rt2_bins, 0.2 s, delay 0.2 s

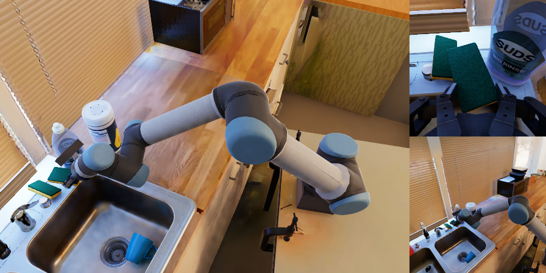R 861 212 342, 60 -18 -78, -29 -96 -1, 52. Camera 303 741 1268, 13 -64 -75, -98 -19 0

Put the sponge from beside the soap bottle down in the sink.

0 115 144 124 131 134 131 217
